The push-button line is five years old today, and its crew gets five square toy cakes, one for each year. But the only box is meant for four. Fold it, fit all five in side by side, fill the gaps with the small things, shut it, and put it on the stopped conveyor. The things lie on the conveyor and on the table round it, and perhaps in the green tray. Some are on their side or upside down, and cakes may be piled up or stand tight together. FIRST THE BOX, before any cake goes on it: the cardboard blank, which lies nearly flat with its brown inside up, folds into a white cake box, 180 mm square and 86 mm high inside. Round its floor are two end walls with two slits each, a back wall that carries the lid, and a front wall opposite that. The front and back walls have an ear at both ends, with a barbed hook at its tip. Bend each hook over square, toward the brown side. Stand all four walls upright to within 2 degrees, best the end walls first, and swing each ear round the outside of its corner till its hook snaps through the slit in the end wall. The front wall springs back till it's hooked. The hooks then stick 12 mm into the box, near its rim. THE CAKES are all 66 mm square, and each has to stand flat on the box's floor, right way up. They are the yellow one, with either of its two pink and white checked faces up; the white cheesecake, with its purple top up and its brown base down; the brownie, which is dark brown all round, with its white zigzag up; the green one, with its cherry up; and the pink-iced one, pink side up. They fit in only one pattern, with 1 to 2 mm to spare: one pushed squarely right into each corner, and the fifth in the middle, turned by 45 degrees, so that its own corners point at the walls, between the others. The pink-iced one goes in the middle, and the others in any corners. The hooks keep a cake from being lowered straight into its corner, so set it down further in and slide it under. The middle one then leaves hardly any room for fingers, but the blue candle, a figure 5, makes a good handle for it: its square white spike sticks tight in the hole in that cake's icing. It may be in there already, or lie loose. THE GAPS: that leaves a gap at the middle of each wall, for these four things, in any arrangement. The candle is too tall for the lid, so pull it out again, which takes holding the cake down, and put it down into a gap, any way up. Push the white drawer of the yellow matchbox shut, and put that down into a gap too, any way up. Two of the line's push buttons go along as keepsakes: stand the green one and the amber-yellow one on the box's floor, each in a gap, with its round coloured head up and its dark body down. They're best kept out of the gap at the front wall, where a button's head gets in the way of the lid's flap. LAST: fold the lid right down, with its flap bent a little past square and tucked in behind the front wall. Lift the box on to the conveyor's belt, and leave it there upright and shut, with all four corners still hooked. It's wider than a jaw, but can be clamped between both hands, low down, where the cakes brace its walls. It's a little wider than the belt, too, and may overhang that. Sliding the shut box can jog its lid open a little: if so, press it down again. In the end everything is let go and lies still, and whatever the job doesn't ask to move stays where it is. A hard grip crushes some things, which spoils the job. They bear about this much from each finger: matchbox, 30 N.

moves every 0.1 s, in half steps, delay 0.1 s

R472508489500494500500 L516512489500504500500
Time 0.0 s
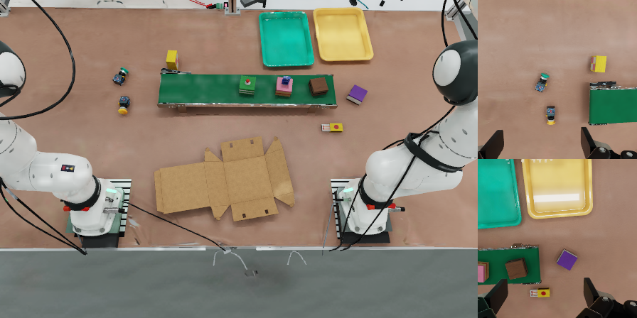C571 R621677460499600498600501497089e623613341 L366670453502600497600498502089e363612337

R447514478502488500500 L533522479498510500500
R421522467502484500500 L547532470498514500500
R435514468504486500500 L541522473500514500500
R433512460504484500500 L541520467502516498500
R434510456506484500500 L539518461502516498500
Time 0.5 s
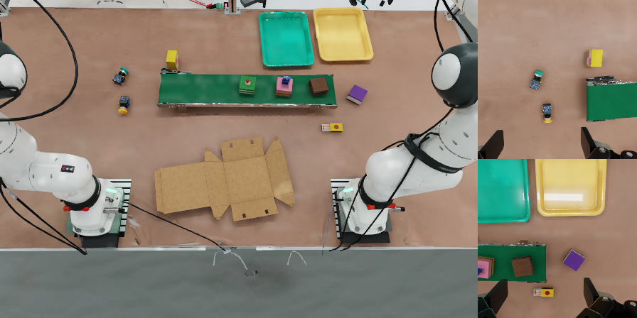C571 R611680457499600497600501505089e622612339 L373676450502600494600498496089e364612336

R424514451506482500500 L544522453502518498500
R441510458504486500500 L535514459502514498500
R440512456504484500500 L540516457502516498490
R438514456504484502500 L542518457504516498490
R426518453506482502500 L548524454502518496490
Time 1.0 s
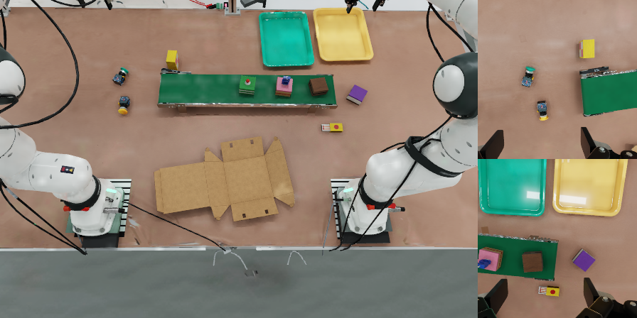C571 R598683451500600499599500514089e620611334 L380681445501600493599498488079e365611332

R441512460504484502500 L537516461502514496500
R438512456504484502491 L539518459502516496494
R436512454504482502491 L543518459502516496494
R426516449506480502492 L550524456502518496495
R442512456504484504500 L541516461502514496500
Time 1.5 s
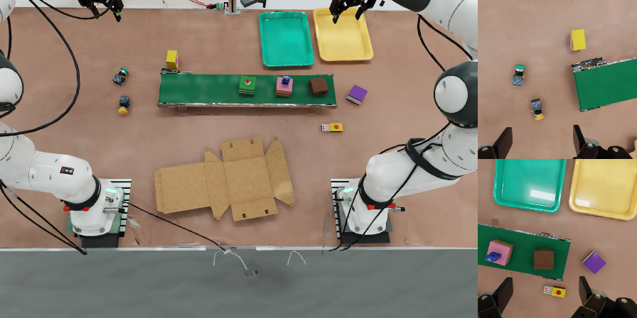C571 R585687445500600500597500524079e618610330 L388686440500600492598498480073e366610329

R442512452504484504494 L541516459502516494494
R440514448504482504494 L544518457502516494494
R430516444506480504495 L550522456502518494494
R444512452504484504500 L539514461502514494500
R444512446504482504495 L541516459502514494495
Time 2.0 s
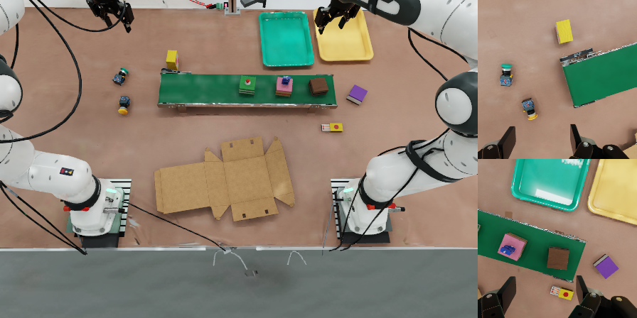C571 R573691438500600502594499533074e617609326 L396692435500600491596497471067e367609327

R442514444504482504494 L545516460502516494495
R434518438506480504495 L552522456502518492500
R450512448504484502500 L541514461502514494500
R448512444504482502495 L541516461502514494495
R448512440504482502494 L541516459502516494495
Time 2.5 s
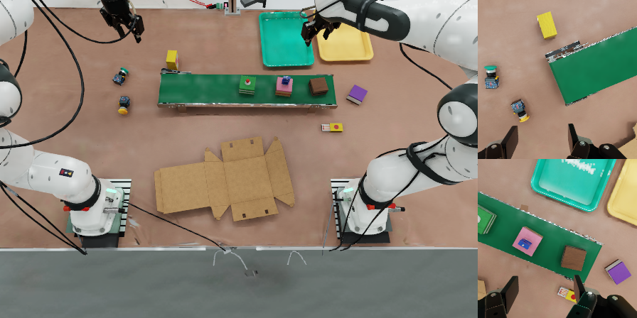C571 R562695430500600504590498543068e616608322 L403697430500599490593496464062e368609325

R438516434506480504495 L550520456502518492495
R454512444504484504500 L539514461502514494500
R454514440504484504495 L539514461502514494495
R454514436504482502494 L543516459502514494495
R444518430504478502495 L550520456500516492495
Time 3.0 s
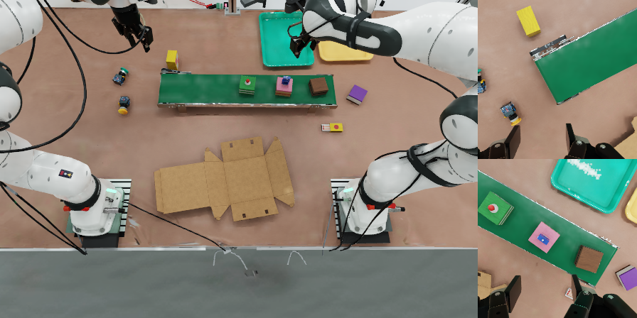C571 R552699421500600505586498551057e615608318 L411702425500599489590495456052e369609324

R458512442504482502500 L539514463502514492500
R458514439504482504494 L539514463502514494500
R458514437504482504494 L541516461502516494500
R450518428504480504494 L550520458500516492500
R464512441504484502500 L539514463500514492500
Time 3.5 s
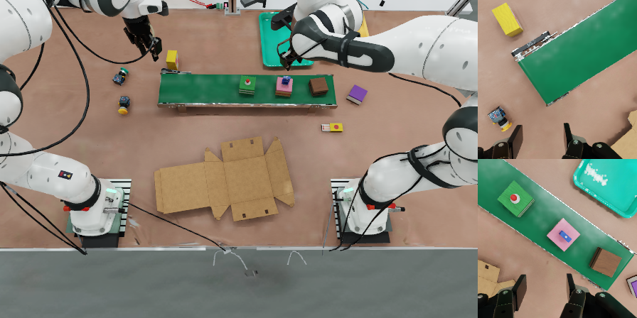C571 R542704411499600507580497560051e615608314 L419708420501599488586493449052e370609324

R464514437504482502494 L539516463500514494491
R462516433504482502494 L543518463500516494491
R457520424504480502495 L551524462500516492491
R468514439504484502500 L541518469500514492500
R468514435504484502495 L543522469500514492500
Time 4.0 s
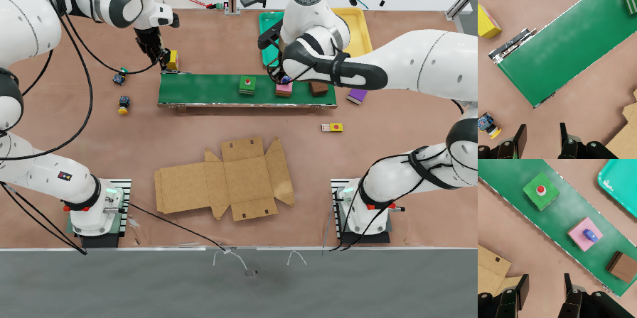C571 R533709399499600508572495569045e614608312 L426712414501599487581491442043e371609323

R468516433504482502494 L545524470500514494500
R463520423506480502495 L553530466500516492500
R472514437504484502500 L545524472498514494500
R474516433504484502500 L547526472498514494500
R474516431504484502500 L549528474498516492500
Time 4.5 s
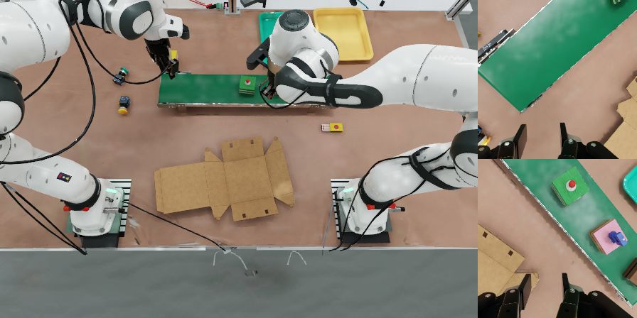C571 R526714388499600510564493576040e614608309 L433717408501599486576491436043e372609323

R469522421506482502500 L557534470498516492500
R478514437504486502500 L547528476498514492500
R480516433504486502500 L547530474496514494500
R480516431506486502500 L551530472496514494500
R475522421506482502500 L557534468496516492500
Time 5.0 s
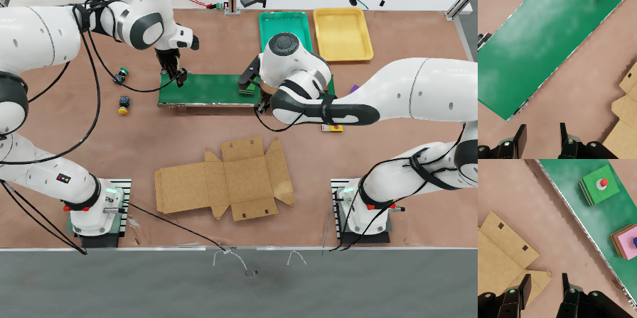C571 R520719377498599511555492583040e614608307 L440722404501599485571489430043e374610324

R482516435504488502500 L549526476498514492500
R484516433506488500500 L549528474498514492500
R484518431506486500500 L549530472498514492500
R481524421506484500500 L555534468496516492500
R486518439506488500500 L545528474496514494500
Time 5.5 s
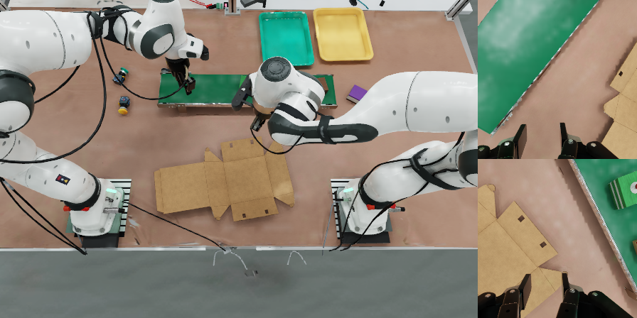C571 R515724363498599512545490589040e614608305 L448728399502599484564487424043e377611327

R488520438506488500500 L549528474496514494500
R486524435506486500500 L553530474496514492500
R485530425508484498500 L559532470498516492500
R488524442508488498500 L549524478498514494500
R488526440508486498500 L551526476496514494500
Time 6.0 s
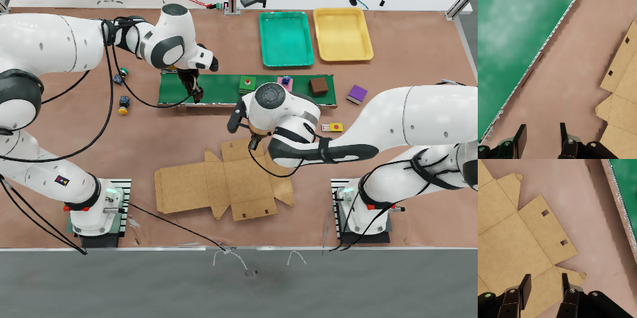C571 R512729350497599514535488593040e613608303 L456733393502599483558485420043e379612330

R486530437506484498500 L553528476496516494500
R485538427506482498500 L561532474496518492500
R488532444504488500500 L551524482498514494500
R488534440504486500500 L553526480498514494500
R490534436506484498500 L555528480498516494500
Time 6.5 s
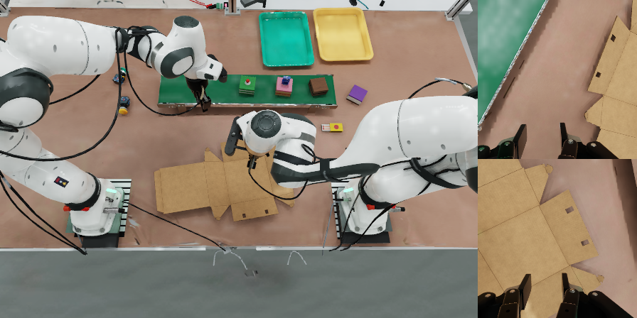C571 R510735338497599516525486596040e612609303 L463739388503598481551483416043e383614333

R489540424506482498500 L561532476498518494500
R492532438504486498500 L551524484498514494500
R492532436504486498500 L551528484498516496500
R494534434504484498500 L553530484500518496500
R495540422504482498500 L559534480500520494500
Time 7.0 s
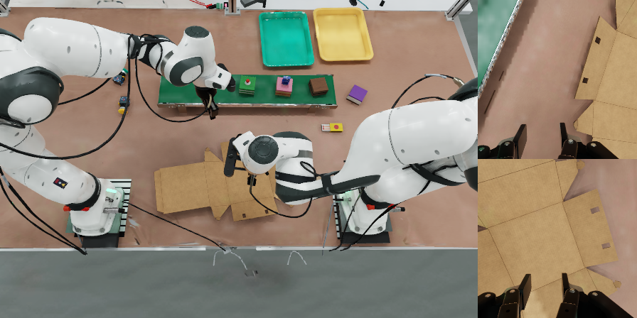C571 R509740326497598518514482597040e609609305 L471744382504598479544480413043e386617336

R494532438504486500500 L548526488500516496500
R498536434502486500500 L549528486500516496500
R498538432504484498500 L551530486500518496500
R501542420504482498500 L559534482502520496500
R500534432500486498500 L548526488502516496500
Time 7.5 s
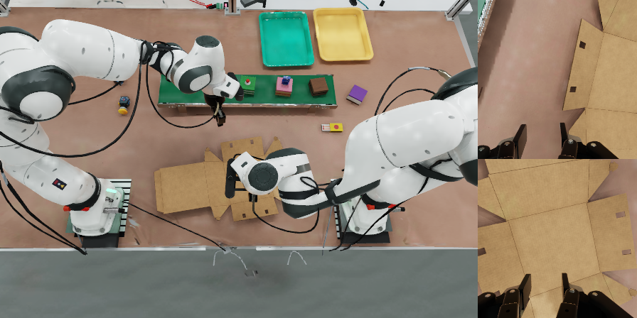C571 R510747313497598522502478598040e605610310 L479749377504597478536478410043e391620340

R499534428498486498500 L551530484502516496500
R497534426500484498500 L553530484500516496500
R497536420502484498500 L555532482500518496500
R496528430500488498500 L548528488500516496500
R496524438500490498500 L546526490502516496500
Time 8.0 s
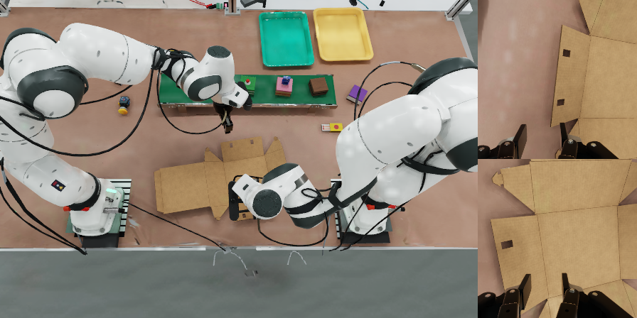C571 R512754299496597522492478597040e598612316 L486754372504597476529476407043e395624343

R492520454502490498500 L540522493502514496500
R491518460504492498500 L538518493502512496500
R493516464502494498500 L534516495502512496500
R493514470502494498500 L530514497502512496500
R491510476 L528512499502510496500
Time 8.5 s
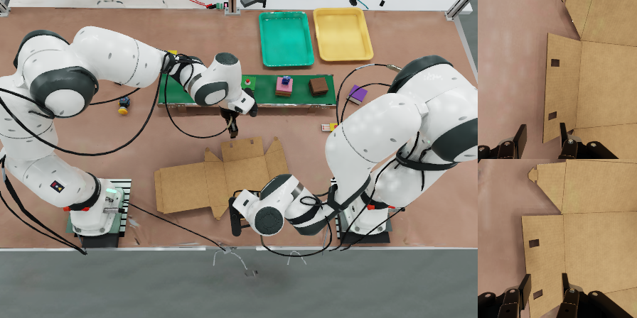C571 R512758291496598522485478596040e592614320 L491758370504597476524476406043e398627345

R491508482504496498500 L526510499502510496500
R491506482 L524510499502508496500
R491506482504498500500 L524508499502508498500
R491508482504498500500 L522508499502508498500
R490506488 L520506503502508498500
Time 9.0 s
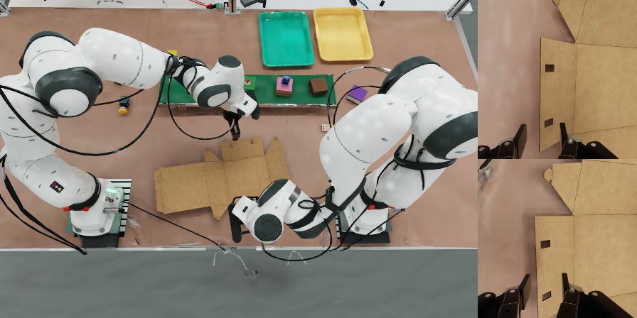C571 R513760288496597522482478596040e589616322 L493759368504597475522475406043e400628346

R490502492 L516506505502506498500
R490500498 L514504506502506498500
R490498500 L512502506502506498500
R490498500 L512502506502506498500
R490498500 L512502506502506498500
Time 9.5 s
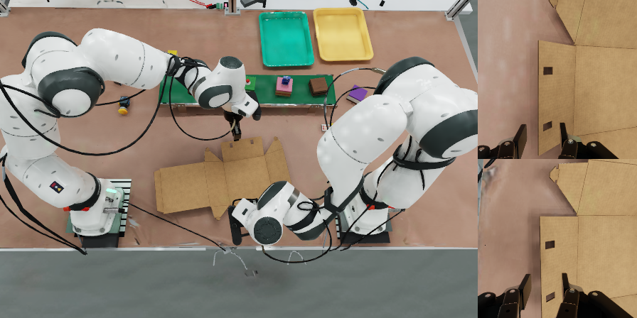C571 R512760287496597522482477596040e588616322 L494760368504597475521475405043e401629346

R492498498 L510502504
R494500498 L508502500
L504502500
hold
hold
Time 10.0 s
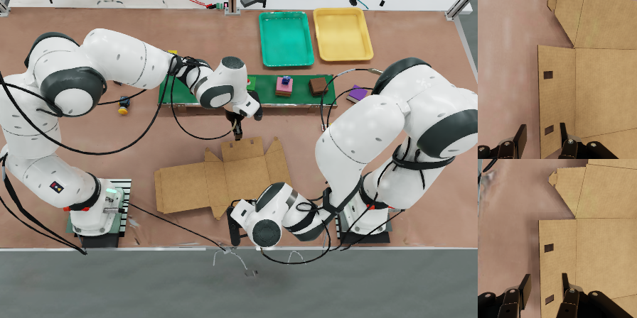C571 R511760287496597523482476595040e586617322 L496760369504597476519475405043e401630347

hold
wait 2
R498518504 L498516494
R496536508 L500534488
R496552508 L501552484
R494562504 L501564478
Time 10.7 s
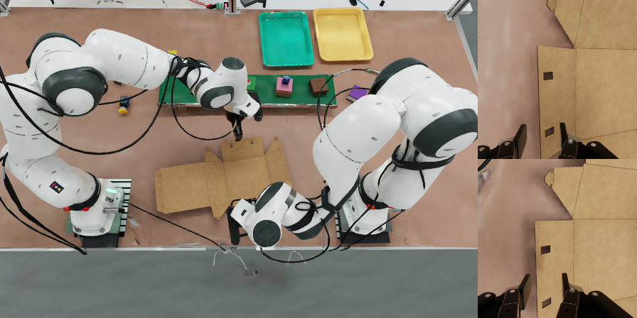C571 R511763289495597526482474595040e584619324 L496763368505597476518475405043e402631348

R492566502 L499568478
R490566500494500500500 L497568480
R492546494494500500500 L494548488
R494526490494500500500 L492526496
R494508488 L492510502504496502500
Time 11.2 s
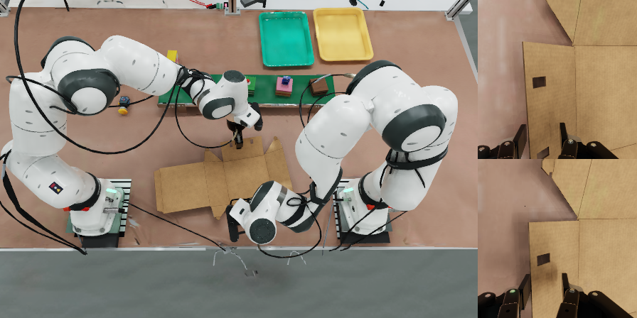C571 R510774291497597525482475595040e576624327 L497774364505596474516474405043e406636351

R494498490 L492500504506496502500
R494492502 L494494496506496502500
R496488512 L494490486506496504500
R495474520490500502500 L493476480510496504500
R495460526486500500500 L493460478516496505500
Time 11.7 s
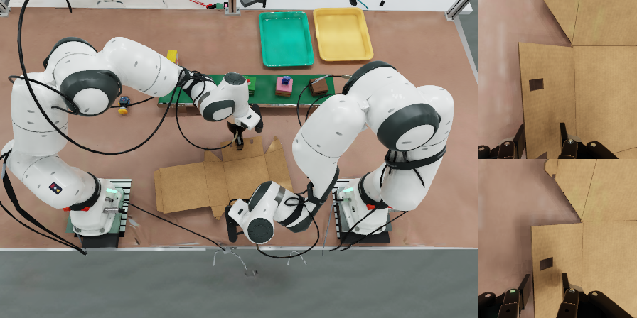C571 R509774290496597524483476596040e576625329 L498774363505597475516475405043e406636349

R497450536482498497500 L491450474520494507500
R504444546482498495500 L487442466522494507500
R510446558484498495491 L484444453522496507489
R514452569486498496491 L484450443520496507489
R515462573488498496486 L482462439520496507483
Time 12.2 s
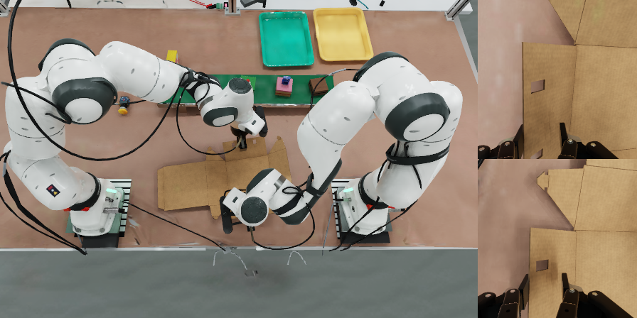C571 R505767293498599510483490598031e581623333 L501767359503599487516487402032e407632343

R516470569490498498494 L482472443516496507494
R516476559490496498495 L482478451514494504494
R518482547494496498500 L479486465510494502500
R519486543496498498495 L479490473508494502495
R519488539496498498495 L479492475508496502494
